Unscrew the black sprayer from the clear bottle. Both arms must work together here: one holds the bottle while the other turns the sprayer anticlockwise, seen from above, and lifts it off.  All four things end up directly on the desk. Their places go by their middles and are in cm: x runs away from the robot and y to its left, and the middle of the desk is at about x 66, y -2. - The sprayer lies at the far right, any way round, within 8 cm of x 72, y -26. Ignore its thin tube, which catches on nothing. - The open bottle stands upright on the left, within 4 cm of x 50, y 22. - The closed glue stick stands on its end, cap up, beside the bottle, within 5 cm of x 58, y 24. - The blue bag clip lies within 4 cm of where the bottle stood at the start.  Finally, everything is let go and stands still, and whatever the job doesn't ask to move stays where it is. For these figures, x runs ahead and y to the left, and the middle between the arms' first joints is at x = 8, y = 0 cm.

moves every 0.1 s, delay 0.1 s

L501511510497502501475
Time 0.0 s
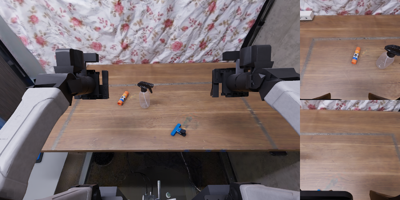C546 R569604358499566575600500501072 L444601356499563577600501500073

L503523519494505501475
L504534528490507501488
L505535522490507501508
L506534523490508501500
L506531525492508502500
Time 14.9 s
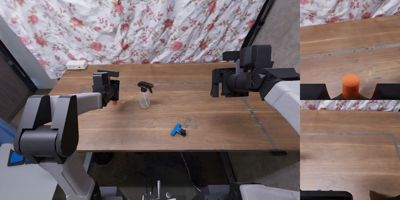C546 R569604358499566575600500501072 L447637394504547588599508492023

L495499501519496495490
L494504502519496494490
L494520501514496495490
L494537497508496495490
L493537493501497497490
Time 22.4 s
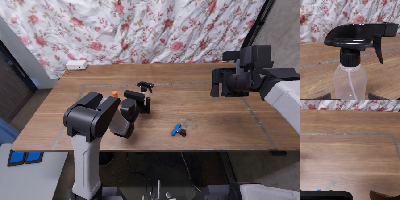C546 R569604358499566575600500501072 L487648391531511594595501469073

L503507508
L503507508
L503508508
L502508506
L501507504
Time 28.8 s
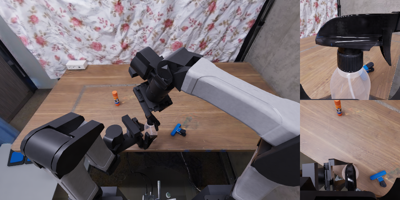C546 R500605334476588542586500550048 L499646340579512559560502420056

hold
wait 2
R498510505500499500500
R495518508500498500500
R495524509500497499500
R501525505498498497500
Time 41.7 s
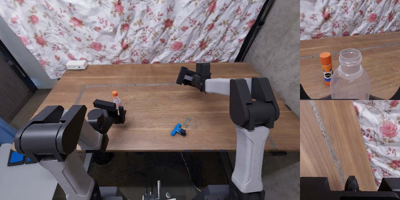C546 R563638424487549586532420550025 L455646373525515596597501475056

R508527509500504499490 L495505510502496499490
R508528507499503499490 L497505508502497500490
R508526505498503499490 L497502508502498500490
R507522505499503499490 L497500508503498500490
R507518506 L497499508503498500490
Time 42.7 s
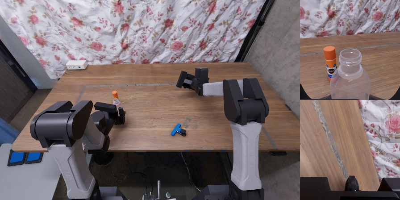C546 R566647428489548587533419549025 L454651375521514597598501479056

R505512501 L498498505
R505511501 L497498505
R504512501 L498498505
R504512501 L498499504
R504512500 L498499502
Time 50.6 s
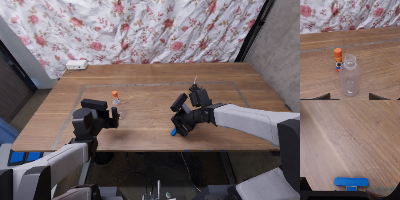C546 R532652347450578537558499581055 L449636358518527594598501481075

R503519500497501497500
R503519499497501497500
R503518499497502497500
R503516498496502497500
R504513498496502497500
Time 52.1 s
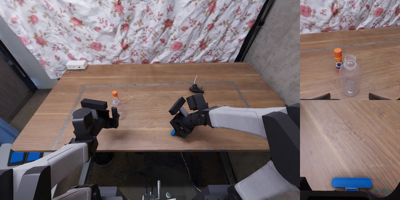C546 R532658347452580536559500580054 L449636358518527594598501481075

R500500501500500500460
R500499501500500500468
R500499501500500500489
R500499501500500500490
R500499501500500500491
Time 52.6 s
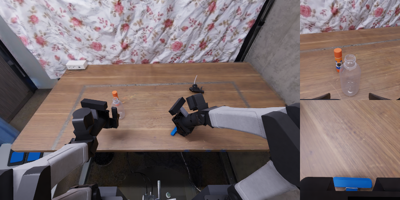C546 R532658347452580536559500580018 L449636358518527594598501481075

R500499501500500500491
R494479506
R489459511
R478455526504500502490
R469458537507500503490
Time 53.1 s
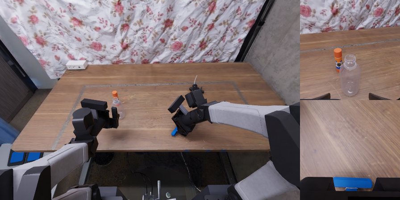C546 R531654347454583531559502581018 L449636358518527594598501481075

R471472532504501502490
R472489527
R471496528
R468496532
R475495526
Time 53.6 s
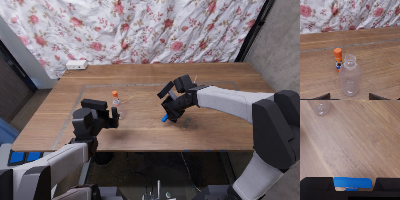C546 R519646360452581534558500581018 L449636358518527594598501481075

R475494526502502502490
R473494528
R467495532
R474496524
R474496524
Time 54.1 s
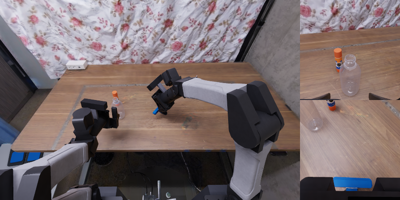C546 R509645371452581535558500581018 L449636358518527594598501481075

R473496527
R467496534
R473497525
R473501524
R473504525
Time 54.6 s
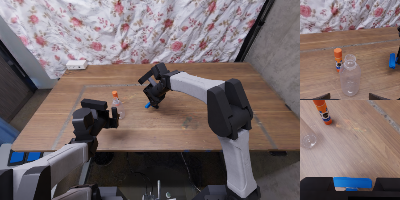C546 R498646382452581535559500581018 L449636358518527594598501481075

R471507528
R477507520
R484510513
R488511509
R490512508
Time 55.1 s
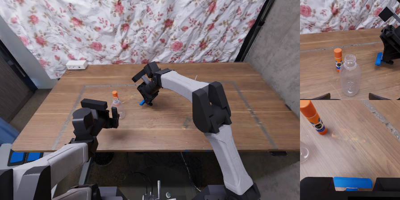C546 R491650390452581534559500581018 L449636358518527594598501481075

R489512508
R489509508
R489506507
R489504507
R490504508
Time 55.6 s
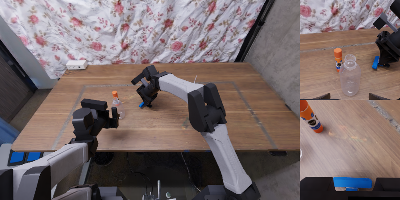C546 R490655391453582534559501581018 L449636358518527594598501481075

R490505508
R491504506
R492502505
R492499504
R492497504
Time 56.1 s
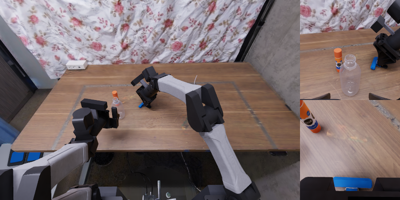C546 R489658392453582534559500581018 L449636358518527594598501481075

R492497504
R492497504
R494498503
R497500501
hold
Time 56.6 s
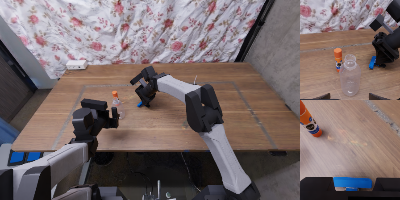C546 R487657393452580535559500581018 L449636358518527594598501481075

hold
hold
R501501500499500500529
R501500500499500500529
R503497499499500500523
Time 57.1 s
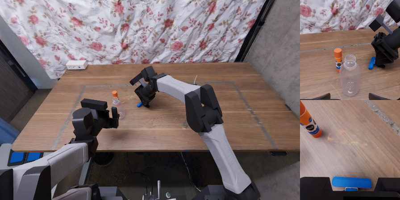C546 R487657393452580536559500581033 L449636358518527594598501481075

R505494497
R515478490
R525461483
R532445476
R534427478504499502500
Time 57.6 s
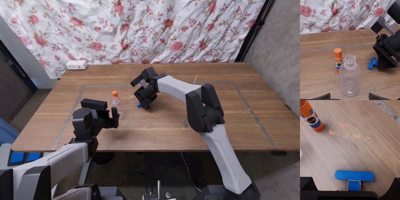C546 R489657389454583532559502580045 L449636358518527594598501481075

R525435489506499503500
R517456495505499503500
R510481495
R508495492
R508495492
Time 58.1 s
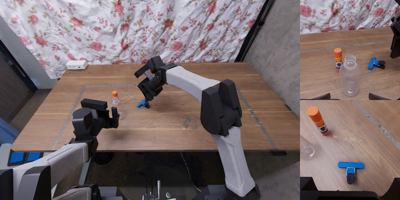C546 R495640387453580537560499580045 L449636358518527594598501481075

R507494493
R506491495
R504488498
R502487500
R500491500
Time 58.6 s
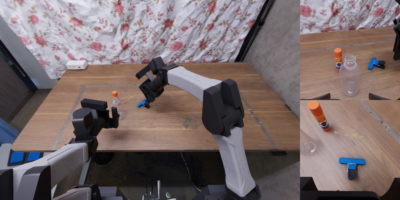C546 R497640385452581535559500581045 L449636358518527594598501481075

R500498499
R500502500
R500503500
R500503500
R500503500
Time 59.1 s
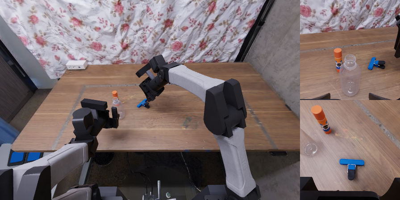C546 R497638385452580536559500581045 L449636358518527594598501481075

R500503500
R500503500
R500503500
R500502500
R500502500
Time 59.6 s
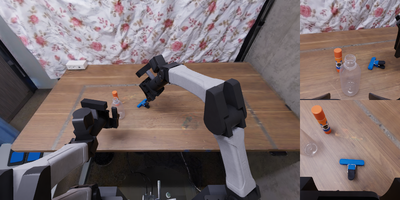C546 R497638385452580536559500581045 L449636358518527594598501481075

R500503500
R500502500
R500503500
R500502500
R500502500
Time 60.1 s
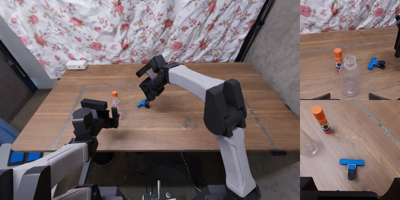C546 R497638385452580536559500581045 L449636358518527594598501481075

R500502500
R500502500
R500502500
R500502500
done
